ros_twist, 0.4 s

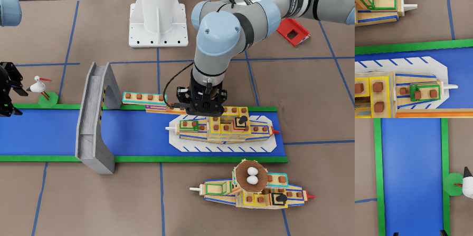R 510 -395 216, -1 1 -100, -100 7 1, 57. L 529 107 175, 0 1 -100, -14 -99 -1, 45. Camera 845 -9 791, -42 7 -91, 8 100 5

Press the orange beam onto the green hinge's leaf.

right_twist: {linear: {x: 0.000, y: 0.000, z: 0.000}, angular: {x: 0.00, y: 0.00, z: 0.00}}
right_gripper: {position: 0.057}
left_twist: {linear: {x: 0.001, y: 0.004, z: -0.076}, angular: {x: 0.00, y: 0.00, z: 0.00}}
left_gripper: {position: 0.006}
